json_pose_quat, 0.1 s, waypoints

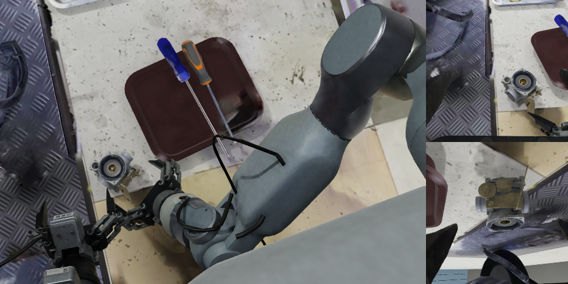R 319 122 103, 58 39 -72, -54 84 1, 100. L 307 206 230, 82 -12 -57, -15 -99 0, 101. Camera 105 41 1200, 21 -8 -97, -35 -94 0
{"right": {"position": [0.319, 0.122, 0.103], "rotation": [0.359, -0.259, 0.890, 0.113], "gripper": 0.100}, "left": {"position": [0.307, 0.206, 0.230], "rotation": [0.036, 0.883, -0.064, 0.464], "gripper": 0.101}}

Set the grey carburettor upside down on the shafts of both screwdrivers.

{"right": {"position": [0.324, 0.125, 0.097], "rotation": [0.359, -0.257, 0.890, 0.112]}}
